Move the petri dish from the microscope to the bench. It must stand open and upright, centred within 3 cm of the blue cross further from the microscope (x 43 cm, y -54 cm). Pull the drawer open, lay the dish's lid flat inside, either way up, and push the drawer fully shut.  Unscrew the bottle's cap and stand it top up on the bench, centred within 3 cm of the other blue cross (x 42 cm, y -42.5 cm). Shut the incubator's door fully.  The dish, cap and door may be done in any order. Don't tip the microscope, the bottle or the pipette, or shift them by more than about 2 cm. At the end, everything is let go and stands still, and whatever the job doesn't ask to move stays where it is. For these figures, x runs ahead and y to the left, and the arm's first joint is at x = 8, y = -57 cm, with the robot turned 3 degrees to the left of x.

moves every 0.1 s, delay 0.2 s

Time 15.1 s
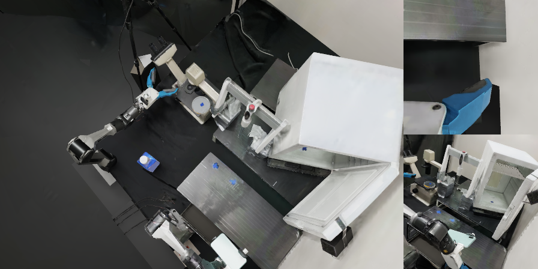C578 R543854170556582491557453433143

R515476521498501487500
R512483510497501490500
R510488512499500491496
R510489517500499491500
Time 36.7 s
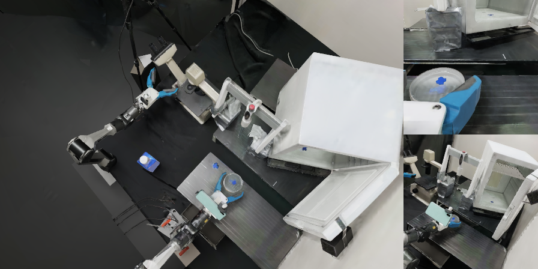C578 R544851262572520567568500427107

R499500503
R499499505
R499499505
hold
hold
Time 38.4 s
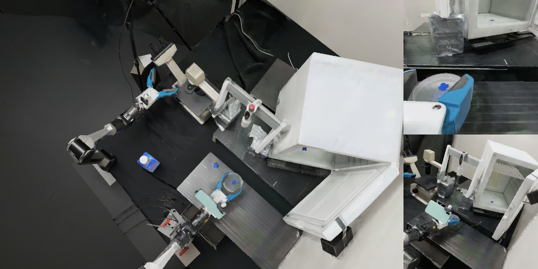C578 R543848264572517567568500427079

R500493499
R500482499
R502474484497503502500
R506469468495508502500
R506475456495511501500
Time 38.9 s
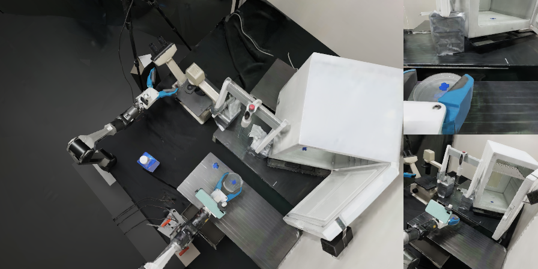C578 R543848264571520567569500427079

R503486452494512501500
R500496451494512502500
R499498464495509501500
R496497464495509501500
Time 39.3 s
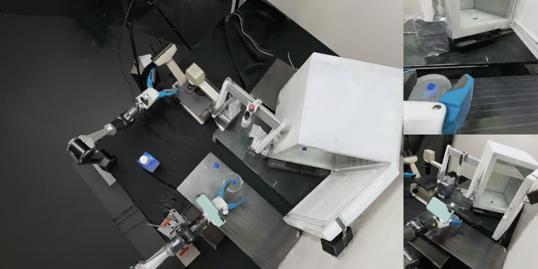C578 R545842251578526558560498420079

R494497461495509501500
R492498455494511501500
R493497464496509501500
R490498464495509501500
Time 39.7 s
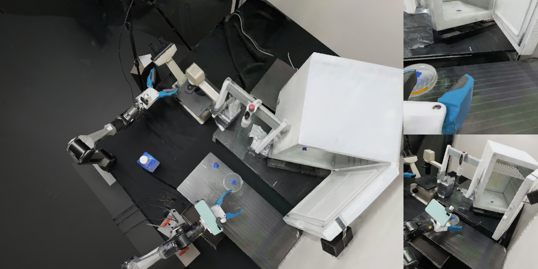C578 R543842239582530548552495414079

R487499461494510501500
R484500456493511501500
R487499465494509500500
R485500465492508500500
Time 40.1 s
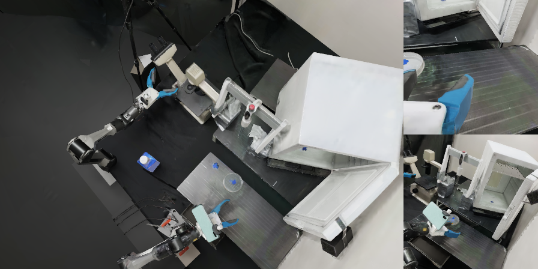C578 R540844228586535538543492410079

R482500463489508499500
R478501459487509499500
R483500469489507499500
R481500472488506499500
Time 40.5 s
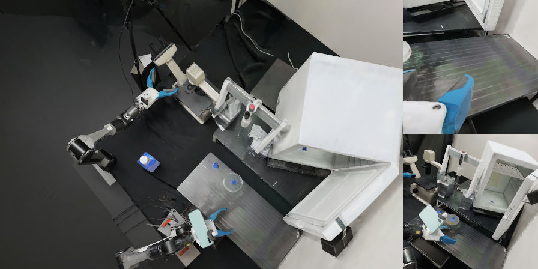C578 R535845217588539526534484407079

R480498474487504499500
R478498474486504499500
R484498481490503499500
R485498484491503499500
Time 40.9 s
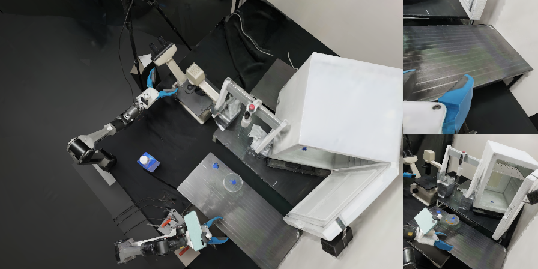C578 R530846208590542515528472408079

R486498486492502499500
R486497487491502499500
R487497489493501499500
R489497491494501499500
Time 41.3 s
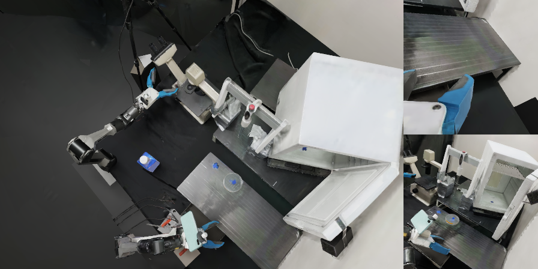C578 R526847203590543508526464410079

R490497492495501499500
R491497492494501499500
R490496491494502499500
R491496492495501499500
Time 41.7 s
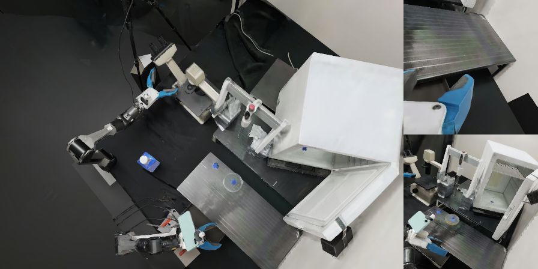C578 R523848201590544505525458413079

R493496495497501499500
R495496497
R497496498
R497495498
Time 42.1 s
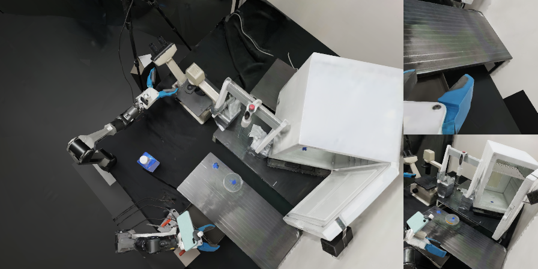C578 R521848199589545502524455414079

R497495498
R498496498
R499498499
hold
hold
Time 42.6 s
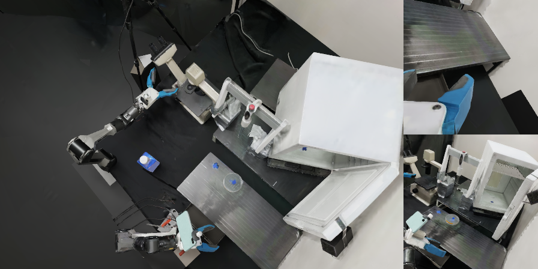C578 R520847199590544501524454414079

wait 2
R510498511507498499506
R521496521514496498506
R521496520513496499500
R525499526515496500507
R526500530517495501507
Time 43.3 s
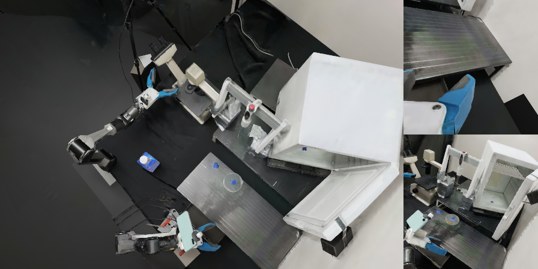C578 R523845201591541506525459412084

R522502525515496501500
R522500531515495501507
R523499533513494501507
R525499535513493501500
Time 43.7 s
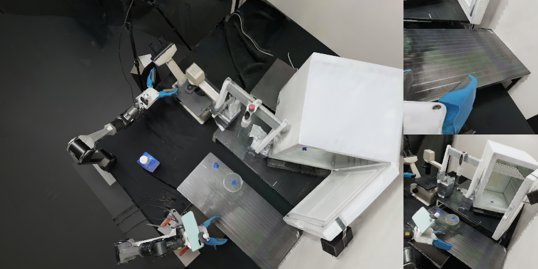C578 R529844210590539518530473408092

R524499541513491500506
R523499543512490500505
R523499542510491499500
R519499546510490499500
